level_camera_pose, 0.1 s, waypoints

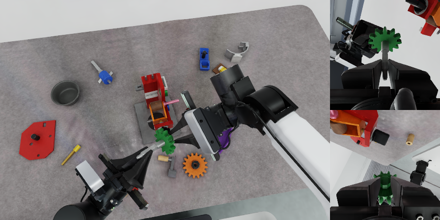R 19 499 140, -80 57 -19, 44 34 -83, 18. L -41 475 97, 66 -12 74, -66 37 65, 10. Camera 748, 0 92 39, 100 0 0
R505625285420557481544534417018 L490619274566488574434537565010

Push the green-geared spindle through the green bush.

R505625285420557481544535417000 L490619274566488574434537565023
